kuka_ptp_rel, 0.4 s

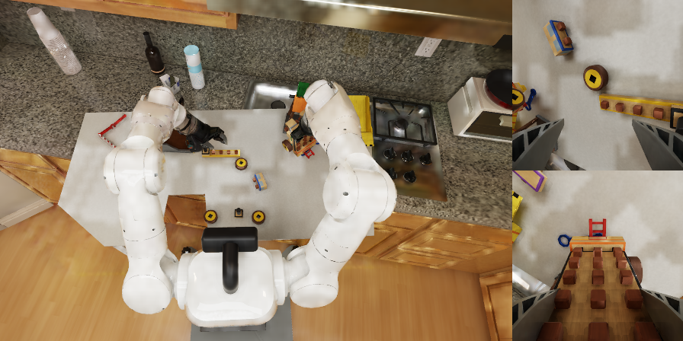R joints -109 77 92 -88 -63 -42 -37, 518 -255 227, 34 -3 -94, -54 82 -22, 78. L joints -50 -89 94 -74 13 -56 45, 513 66 156, 8 -52 -85, 13 85 -51, 66. Camera -117 -39 1085, 48 -3 -88, -3 -100 2

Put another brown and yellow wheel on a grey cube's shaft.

R: GRIP(36.2)
L: PTP_REL {A1 4.11, A2 0.02, A3 -10.68, A4 3.13, A5 -7.52, A6 1.97, A7 -21.80}
L: GRIP(67.1)
